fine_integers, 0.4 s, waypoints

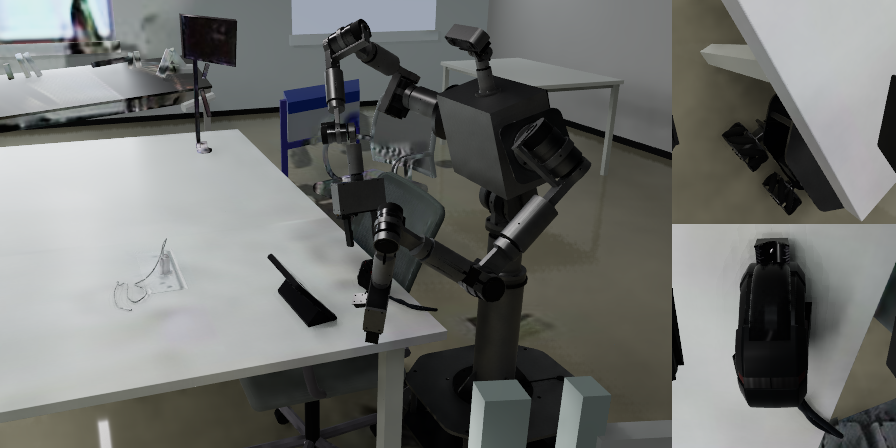R 298 -39 119, -2 26 -97, -100 -10 -1, 72. L 429 352 79, -15 -50 -85, -47 -73 50, 72. Camera 1007 1673 840, -32 -88 -34, -94 34 0
29783,-3874,11860,-21864,19767,2812,7190,42851,35153,7933,25045,-6835,-144,7195

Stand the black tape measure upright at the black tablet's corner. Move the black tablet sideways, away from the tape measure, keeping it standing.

29784,-3871,11869,-21866,19763,2811,7185,47912,28466,8112,20755,-7936,2322,7198
